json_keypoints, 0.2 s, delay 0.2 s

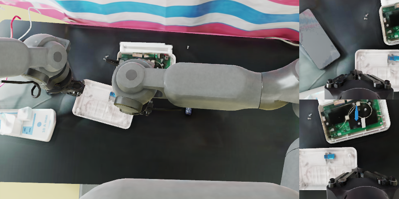R 327 41 54, 1 6 -100, -24 -97 -7, 2. L 369 207 55, -2 -7 -100, -23 -97 7, 2. Camera 114 -10 1088, 23 1 -97, 3 -100 0
{"right": {"points": [325.4, 33.4, 173.5, 329.7, 51.7, 54.4, 324.5, 30.5, 53.0]}, "left": {"points": [370.7, 214.6, 174.4, 366.2, 196.1, 55.5, 371.3, 217.4, 54.0]}}

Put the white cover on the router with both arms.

{"right": {"points": [364.3, 1.0, 173.0, 367.8, 18.6, 53.9, 364.2, -1.1, 52.6]}, "left": {"points": [398.2, 184.9, 173.6, 395.2, 166.7, 54.7, 398.8, 186.3, 53.2]}}
